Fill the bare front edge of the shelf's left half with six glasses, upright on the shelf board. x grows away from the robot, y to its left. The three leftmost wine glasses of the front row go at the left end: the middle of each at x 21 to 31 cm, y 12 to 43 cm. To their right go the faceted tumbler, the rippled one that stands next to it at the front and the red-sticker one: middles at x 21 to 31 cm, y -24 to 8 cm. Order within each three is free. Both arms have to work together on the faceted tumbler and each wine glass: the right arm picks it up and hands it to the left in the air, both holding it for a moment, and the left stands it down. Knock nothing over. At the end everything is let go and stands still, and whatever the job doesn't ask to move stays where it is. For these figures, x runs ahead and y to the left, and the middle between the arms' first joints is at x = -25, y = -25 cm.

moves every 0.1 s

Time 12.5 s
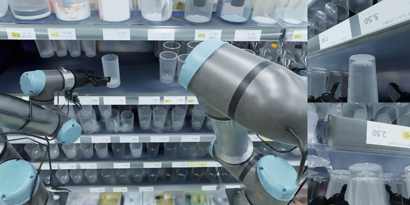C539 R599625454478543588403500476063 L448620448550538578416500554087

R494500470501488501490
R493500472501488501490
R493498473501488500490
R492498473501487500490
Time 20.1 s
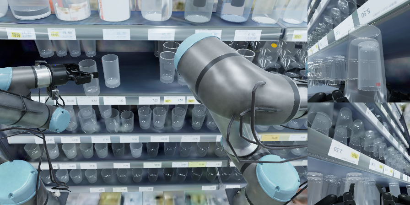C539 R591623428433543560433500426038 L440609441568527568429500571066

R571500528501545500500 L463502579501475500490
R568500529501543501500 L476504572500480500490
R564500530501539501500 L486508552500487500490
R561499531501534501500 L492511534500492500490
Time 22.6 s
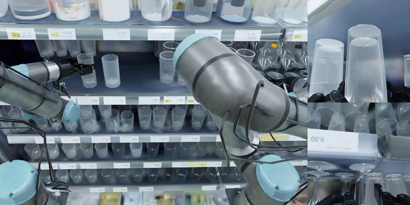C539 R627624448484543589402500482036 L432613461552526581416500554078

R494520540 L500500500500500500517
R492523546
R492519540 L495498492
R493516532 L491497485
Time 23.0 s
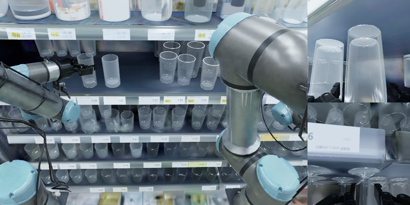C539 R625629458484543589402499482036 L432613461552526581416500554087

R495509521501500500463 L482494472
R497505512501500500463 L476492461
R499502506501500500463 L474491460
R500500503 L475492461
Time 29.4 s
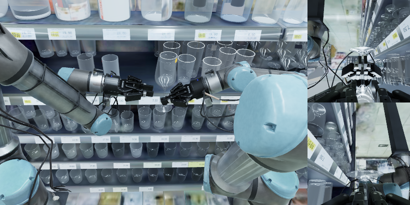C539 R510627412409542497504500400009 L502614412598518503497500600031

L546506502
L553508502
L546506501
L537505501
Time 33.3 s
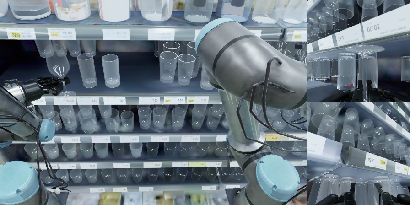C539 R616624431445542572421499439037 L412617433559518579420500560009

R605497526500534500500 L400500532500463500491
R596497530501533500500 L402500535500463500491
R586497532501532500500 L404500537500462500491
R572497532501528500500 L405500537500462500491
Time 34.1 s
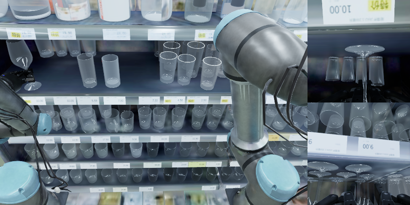C539 R652624445482543589402500480037 L367617450500518598400500500009

R508498506501504500500 L420500529501461500491
R504499503 L434503523500467500491
R501500502 L448506518500473500491
L465510511500482500491
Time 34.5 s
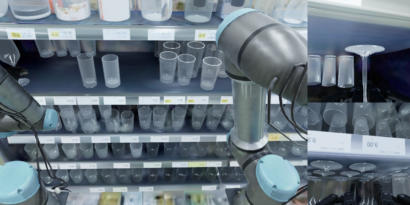C539 R653623446484542589402500482037 L350617457472518594404500472009

L479513507500488500491
L488511503500494500491
L494510502500497500491
L497507501
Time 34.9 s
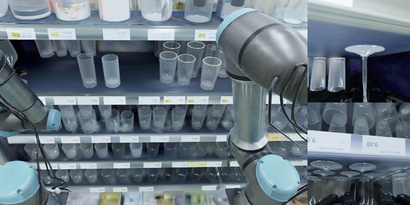C539 R653623446484542589402500482037 L347620458465518592406500465009

L498504500
L499502500
hold
hold
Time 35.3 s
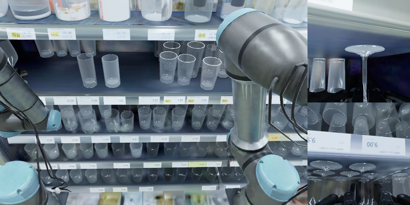C539 R653623446484542589402500482037 L346621458465518592406500465009

hold
R500501503 L499500499500499500528
R499503506 L499500499500499500528
R497509520 L499500500500500500528
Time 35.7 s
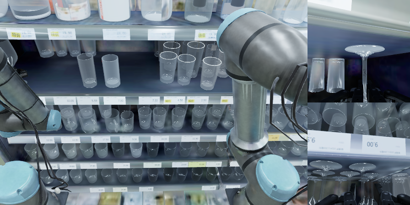C539 R653624447484542589402500482037 L346621458465518592407500464014

R495515532 L500500500500500500528
R493520542 L501501500500500500517
R491523549 L501501499
R491520542 L504500494
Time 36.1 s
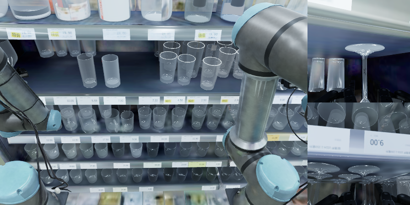C539 R652628455484542589402500482037 L346621458465518592407500464037

R492517534 L506500489
R495511522500501500463 L511498479
R497507512500501500463 L515497471
R499504506500500500463 L516496470
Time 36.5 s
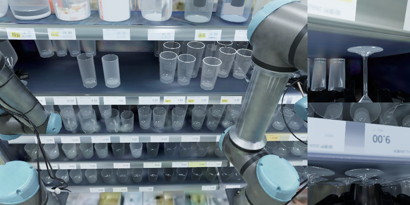C539 R650631462484542589402500483030 L348621454465518592407500464037

R499502502 L515497471
R500497501500500500476 L511497479
R500492500500500500490 L507498486
R500488500500500500491 L504499492
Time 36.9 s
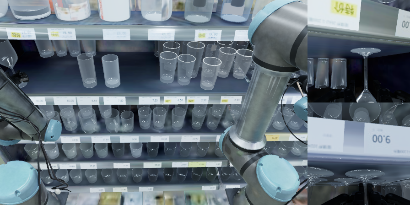C539 R650631462484542589402500482009 L351620448465518592407500464037

R500485500500500500491 L502499496
R500487500 L501500498
R501491500
R501494500
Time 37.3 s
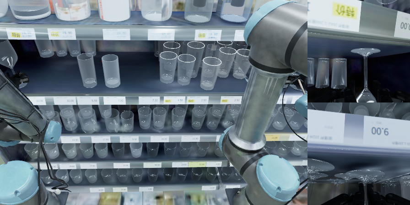C539 R650628462484542589402500482009 L352620447465518592407500464037

R501497500
R501498500
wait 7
R498500498 L502499499500501500500
R497500495500499500491 L504499498500503500500
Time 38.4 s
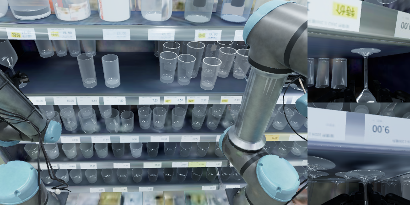C539 R650627462484542589402500482009 L352620447465518592407500464037

R493500486500496500491 L515499495500509500500
R489501477500494500491 L525498491500516500500
R483501468500491500491 L541498486500524500500
R478500461500489500491 L554496481500531500500
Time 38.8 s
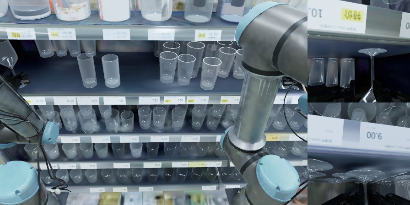C539 R648627457480542588402500478009 L357620446476518595403500475037

R472500457500487501491 L565496478500536500494
R466499455500485501491 L573496475500539500494
R457499455501483501491 L579496474500540500495
R448499454501481500491 L583496474500540500490
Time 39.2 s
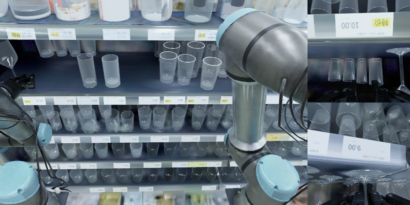C539 R641628447470543585406500466009 L374619441507518598400500507031

R434498455501479500491 L586496474500539500500
R422498455501477500491 L588496474500539500500
R410498458500474500491 L591496474500538500500
R401498461500472500491 L592497474500537500504
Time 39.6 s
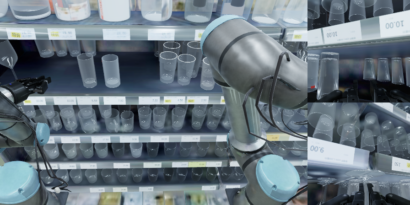C539 R624628436454543578414500450009 L395618435538518591408500538026

R395498466500471501491 L595496475500536500505
R391498469500471501491 L596496475500536500505
R388499473500471501491 L597496476500535500505
R387500476500471501491 L598496476501534500500
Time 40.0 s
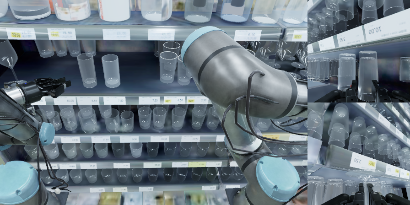C539 R598627429437543565428500430009 L418617430563518575423500564031

R387501477500471500491 L599496477501533500500
R387501478500470500491 L600496477500532500500
R387501478500470500491 L601497478500531500500
R387501478500470500491 L602497478500530500500
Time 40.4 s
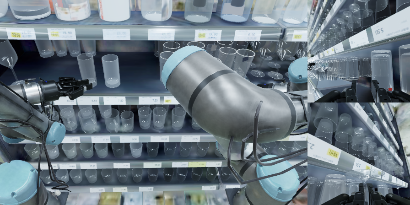C539 R571627424423543548447500415009 L442616425581518556443500582031

R388501478500470501491 L602497478500530500500
R388501477500470500491 L602496478500530500500
R388501477500469501491 L602496477500529500500
R388500477500469501491 L603496477500529500500
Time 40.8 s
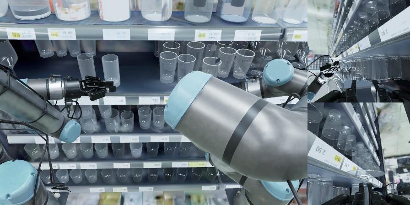C539 R544627419414543527470500404009 L467615420592517534465500594031

R392500478500470501491 L600497477500528500500
R395500478500471500491 L598497477500527500500
R413500481499475500491 L584497480500523500500
R429499485500480500491 L570498483500519500500
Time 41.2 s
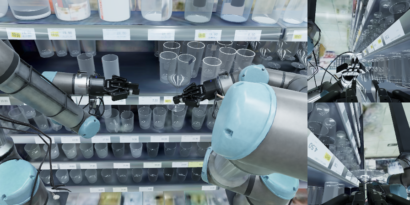C539 R520627415410542506494500400009 L490614415598517513487500599031

R452500489500486500491 L548499488500513500500
R470500493500492500491 L531499492500509500500
R484500496500496500491 L517500495500505500500
R492500498 L509500497
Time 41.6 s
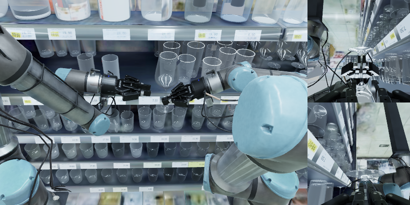C539 R511627413409542498503500400009 L499614412598517504496500600031

R496500499 L504500499
R498500500 L502500499
hold
hold
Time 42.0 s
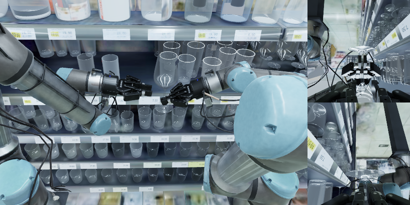C539 R510627412410542497503500400009 L500614412598517503497500600031

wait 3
L503501500
L507501501
L521504501
L534506502
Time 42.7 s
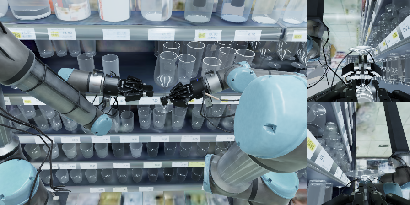C539 R510627412409542497503500400009 L502614412598517503497500600031

L546507502
L553508502
L546507502
L537506501
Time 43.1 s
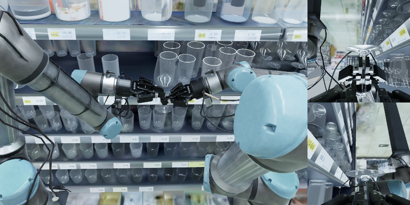C539 R510627412409542497503500400009 L513616413598517503497500600031

L523504501500500500469
L513502500500500500469
L506501500500500500469
L503501500
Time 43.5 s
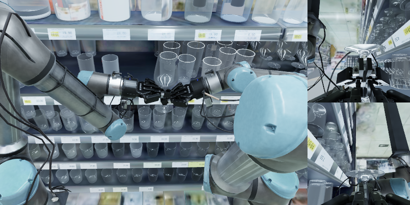C539 R510627412409542497503500400009 L517617413598518503496500600013

L501500501500500500483
L501500500500500500491
L501500500500500500491
L501500500500500500491
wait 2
R500499500500500500523
